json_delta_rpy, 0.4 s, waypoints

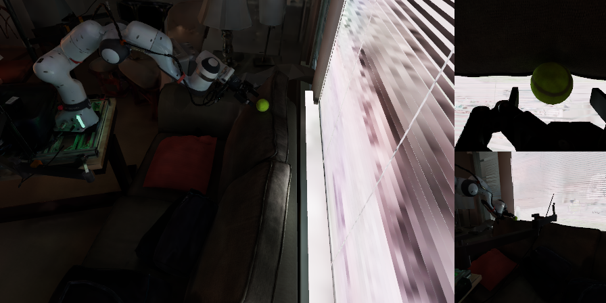R 891 -189 471, 72 -44 -54, 51 86 -2, 89. Camera 549 -1315 1218, 13 72 -68, 98 -17 0

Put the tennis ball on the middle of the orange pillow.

{"arm": {"position": {"x": 31.3, "y": -15.0, "z": -16.9}, "rotation": {"roll": 0.4, "pitch": -0.7, "yaw": 0.8}}}
